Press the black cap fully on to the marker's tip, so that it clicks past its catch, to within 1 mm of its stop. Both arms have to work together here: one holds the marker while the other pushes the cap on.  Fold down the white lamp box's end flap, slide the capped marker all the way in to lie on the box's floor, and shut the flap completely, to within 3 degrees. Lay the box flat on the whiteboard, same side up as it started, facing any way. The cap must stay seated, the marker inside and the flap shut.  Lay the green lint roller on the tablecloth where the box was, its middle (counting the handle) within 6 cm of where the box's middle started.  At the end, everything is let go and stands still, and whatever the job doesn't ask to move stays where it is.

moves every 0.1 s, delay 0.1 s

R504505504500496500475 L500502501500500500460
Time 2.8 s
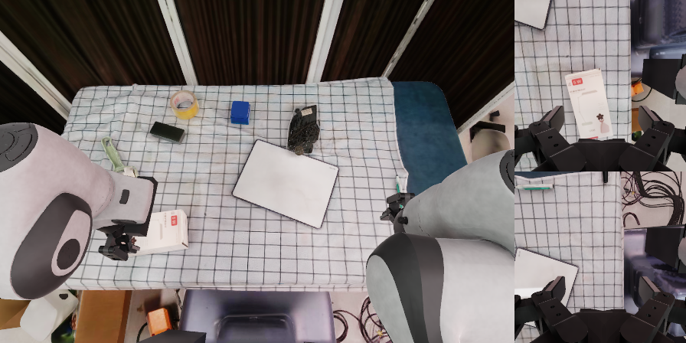C567 R562642270502600501494501400085e553559151 L438645279503600499494499400085e428558163

R508509508500493500475 L500505501500499500460
R518521518500485500479 L501511503500498501460
R524528525499478500487 L501515505501498501464
R530536532499474500500 L501520507501498502474
R533537536499471500500 L500523507501497502484
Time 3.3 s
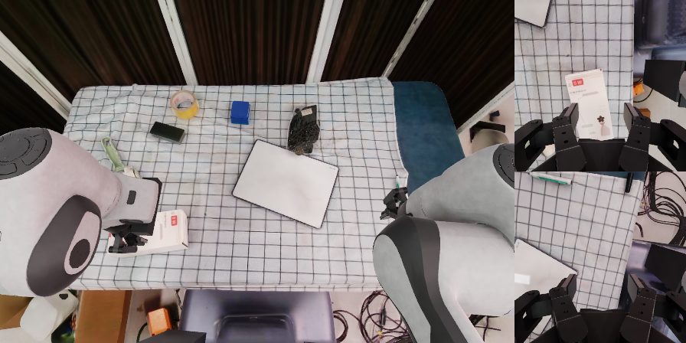C567 R570651278502600501521501402060e556555162 L439650280502600499497499400048e428557165

R534537537500470501500 L501529508500496502493
R534537536500470501500 L501532510500495503500
R533537536500470500500 L501533511500495503500
R532538535499471501500 L502533511501496503500
R532538536499471501500 L501532510501496502500
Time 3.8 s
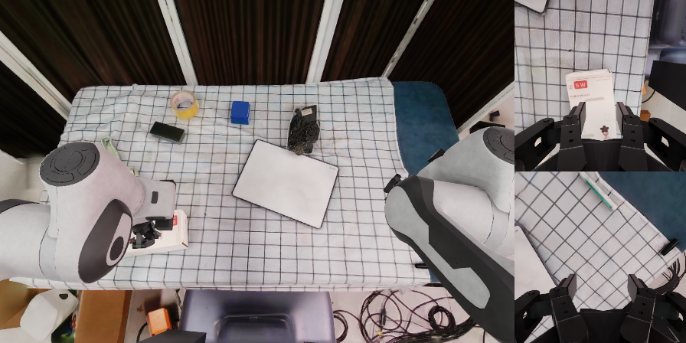C567 R587672295501600501571500429060e562552194 L440665284498600499505499400037e431553177

R534537537500470501500 L501533509500496503500
R532537537500470501500 L501529509500496503500
R532538536500470501500 L501525509500496502500
R531534533500474501500 L500518507501497502500
R527531529500477501500 L499515506500498502500
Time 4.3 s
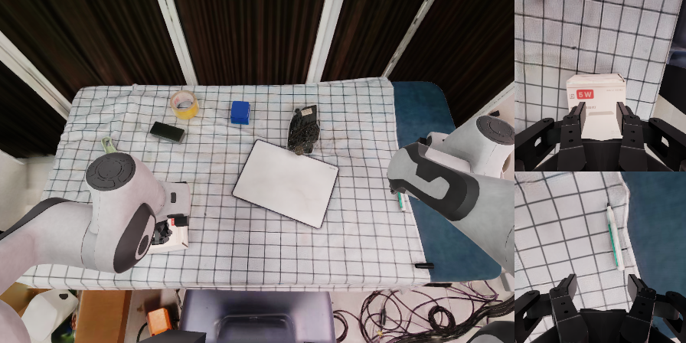C567 R605692312501600500598499478060e564560225 L441680288495600499512500401037e433551192

R517520521500483501500 L501511504
R511513515501489501500 L501508503
R504504506501495500500 L499503502
R501501502
hold
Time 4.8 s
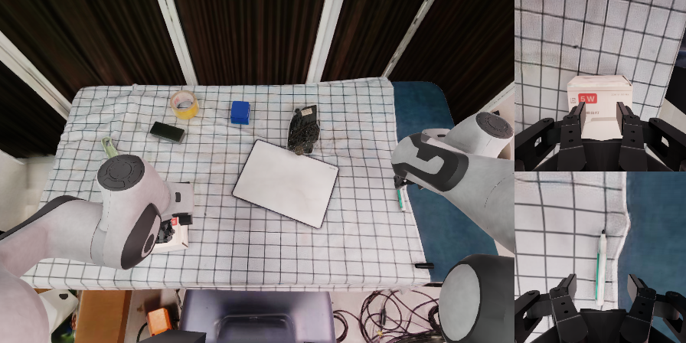C567 R612700320500600500600500501060e568568236 L441684289494600499513500401037e434551198

hold
hold
hold
R500509503500502500477 L503504502500499504500
R501517507500503500477 L507508503499499507500
R501526509500503500480 L514514504498500513500
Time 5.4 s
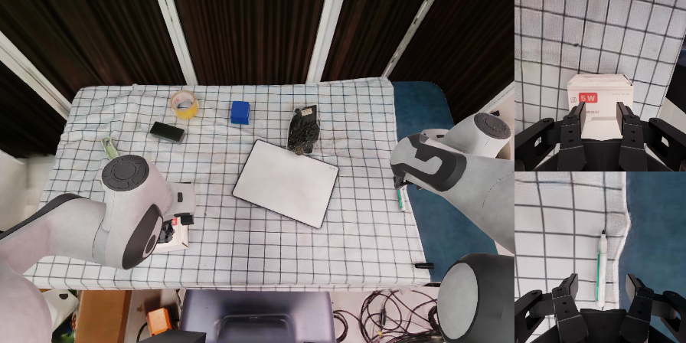C567 R612702320500600500600500499052e568569237 L441685289490599499514500401037e434551199

R501528508500503501489 L515517505497500516500
R500520504 L510516505498500512500
R500512503 L504515504499499505500
R500503502500499500464 L496510501
R500501501500499500464 L498507500
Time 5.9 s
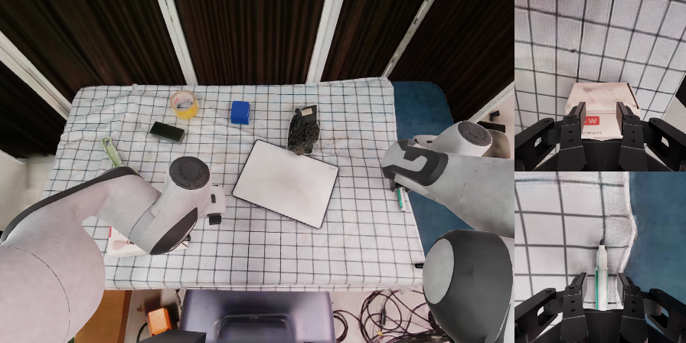C567 R612712323500600500600500496034e569575244 L447693291473596496514500401037e437552212

R500501501500500500467 L501505500
R500501501500500500476 L500504499
R500501501500500500485 L500503500
R500501500500500500486 L500503499
R500501501500500500486 L500503499
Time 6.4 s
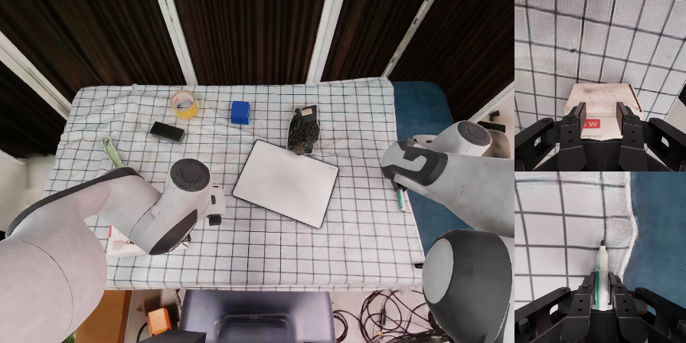C567 R612712323500600500600500496014e569575243 L446694291472596496514500401037e437552214

R500501501500500500486 L500503499
L500503499
L500503499
L500503499
L500503499
L500503499
L500503499
L500503499
L500503499
L500503499
R500496499500501500490 L506504500
R500491499500503500490 L512505501
R500478499500505500490 L518507502
R500467499500507500490 L519509502
R491463495500515500490 L518513502
R482466492499521500490 L517516501
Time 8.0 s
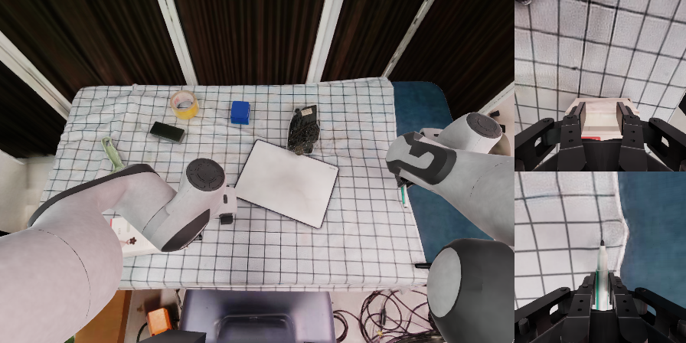C567 R611703324500600501599501485014e567571240 L454696292473596497514501401037e438554218

R467478489499527500490 L514520501
R460485488499531499490 L510523500
R457491486500532499490 L507517501500500499500
R457489486500533499490 L507510502
R458487486500534500490 L506488502501504496500
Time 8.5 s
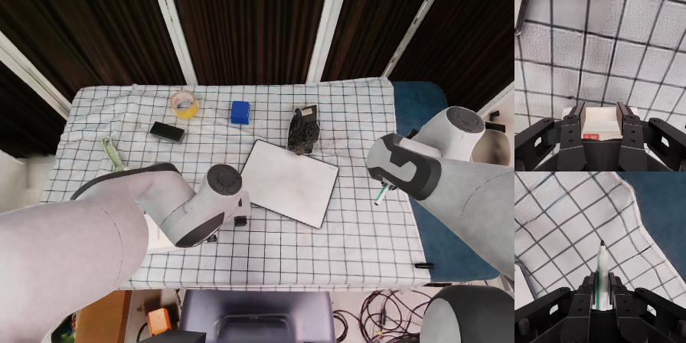C567 R592695319499600500576500435014e559563230 L461705293474596496514500401037e439556227

R459488486500533499490 L507472501501507493500
R458490486500533499490 L515451503501511485500
R457490486500534499490 L521445503500514481500
R476493491500519500490 L517466502499509486500
R477492492500518499490 L530481509497509483500
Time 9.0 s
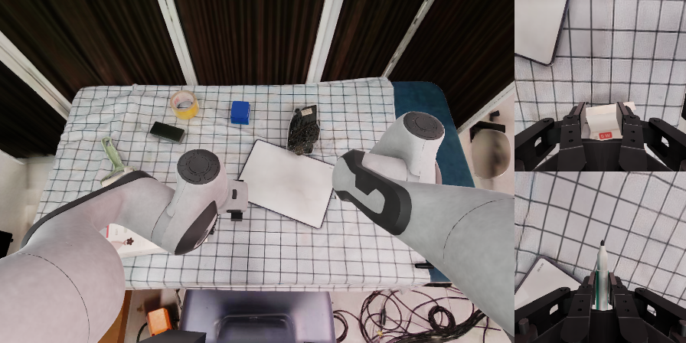C567 R570690314500600500525500403014e554558220 L468687296494600501497501400037e439552212

R471492490500529500490 L550489519497514475500
R453489486500532500490 L564485529495515467500
R453488486500532500490 L560488527493514469500
R468491488500528499490 L562491528491515470500
R474492490500523499490 L563492530491515470500
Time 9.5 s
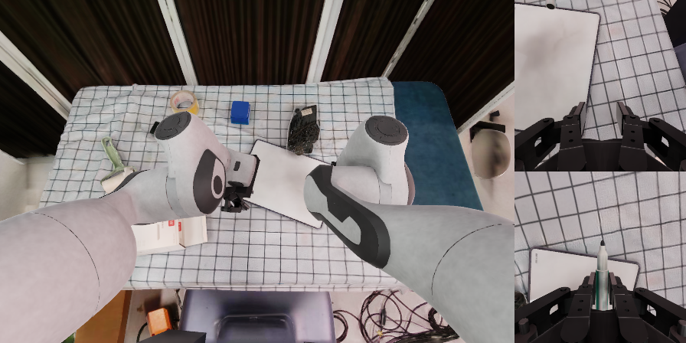C567 R552686310500600500472500404014e553555214 L495680306538592489473500404037e440555222

R481495492500515500490 L558490528490513473500
R488496495500509500490 L551490526490512475500
R497497497500504500490 L537492517493509483500
R500498498 L525494512495505489500
R500498498 L510496504498502496500
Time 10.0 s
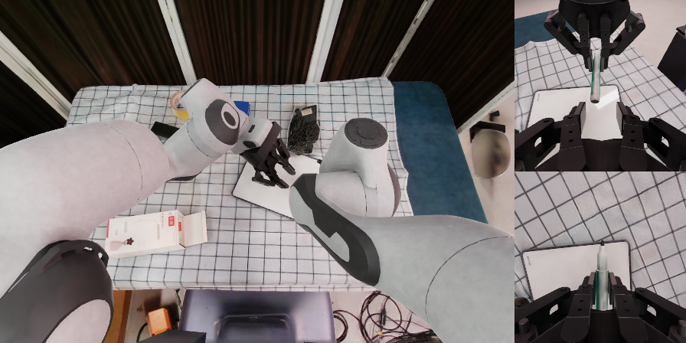C567 R544684308500600500452500412014e552554211 L520677318566566465454499411037e441568247

R501498498 L504497500
R501498498
R501498498
R501498498
R501498498
hold
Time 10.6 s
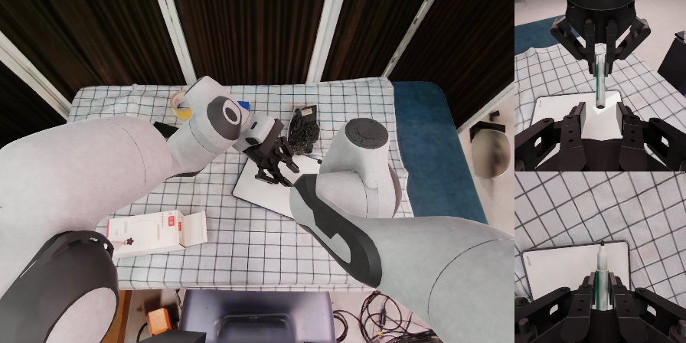C567 R544684308500600500452500412014e552554211 L522676318567564463453499412037e441570249

hold
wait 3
L504504498
L508508496
L516516493
L520521491
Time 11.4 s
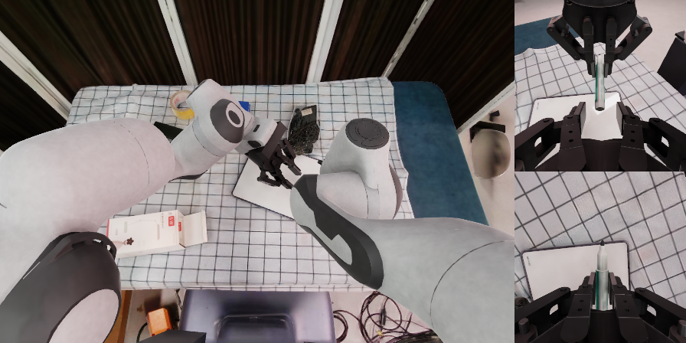C567 R544684307500600500453500412014e553554210 L524678317567564463452499412037e442570250

L519519492
L514514494
L510509497
L509509496
L506507498500500499464
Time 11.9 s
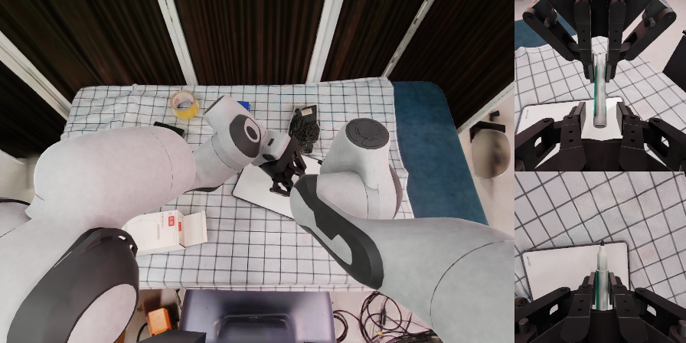C567 R544684307500600500453500412014e553554210 L532686313567564463453499412037e445573252

L503503500500500499464
L500500502500499500466
L501500501500500500476
L501500500500500500486
L501500500500500500486
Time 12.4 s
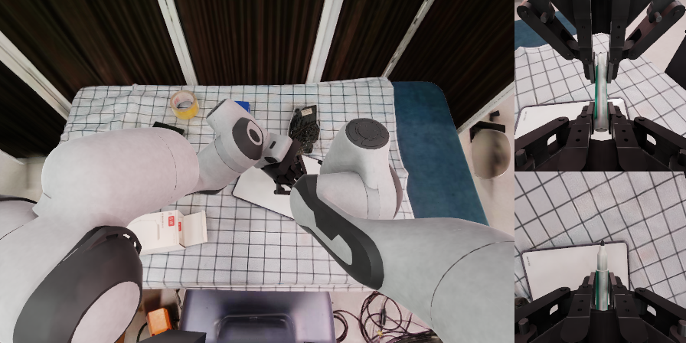C567 R544684307500600500453500412014e553554210 L533687312568564464453500412014e445574253

L501500500500500500486
hold
R500500501500500500531
R500500501500500500531
R499500501500500500530
R499500500500500500522
R503493498500499500514
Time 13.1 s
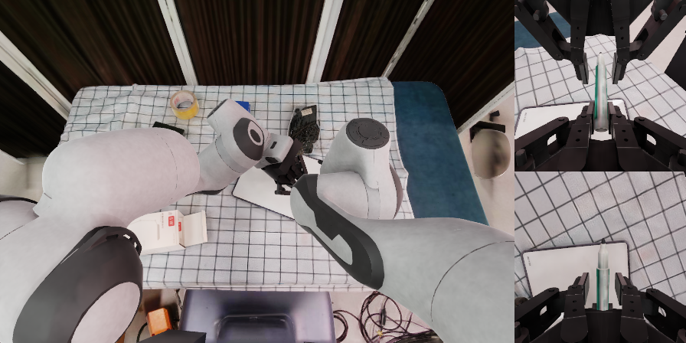C567 R545684307500600500452500412036e553554209 L533687312568564463453500412014e445574253

R506487496500499500505
R519478489499493500500
R529476483499487500500
R541487477500476502500
R546500473501465503500
